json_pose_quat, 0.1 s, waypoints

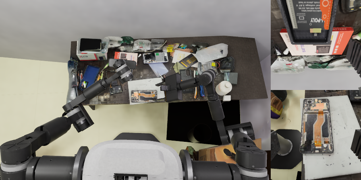R 410 -123 103, -3 71 -71, 100 5 0, 80. L 586 78 86, 40 -4 -91, 8 100 0, 80. Camera 60 -14 1280, 29 2 -96, 3 -100 -1
{"right": {"position": [0.410, -0.123, 0.103], "rotation": [0.276, -0.637, -0.670, -0.264], "gripper": 0.080}, "left": {"position": [0.586, 0.078, 0.086], "rotation": [0.207, 0.041, 0.978, -0.009], "gripper": 0.080}}

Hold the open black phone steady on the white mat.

{"right": {"position": [0.409, -0.121, 0.103], "rotation": [0.273, -0.640, -0.668, -0.264]}, "left": {"position": [0.586, 0.077, 0.087], "rotation": [0.207, 0.040, 0.978, -0.008]}}
